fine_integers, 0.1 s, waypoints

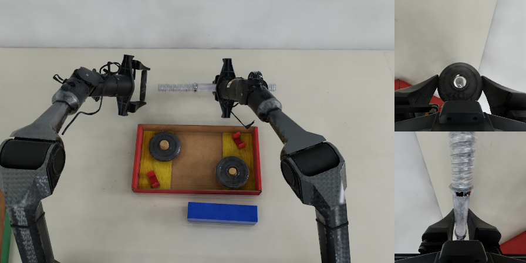R 550 -61 60, 53 32 -78, -83 -2 -56, 24. L 533 159 87, 46 -51 -72, 80 -12 59, 94. Camera 11 0 909, 42 0 -91, 2 -100 1
54984,-6150,6045,-18619,16547,-2563,2421,53328,15863,8721,19181,14102,928,9367

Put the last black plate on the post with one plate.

54871,-5955,6048,-18704,16581,-2585,0,52730,15455,12019,21414,11604,4568,5212
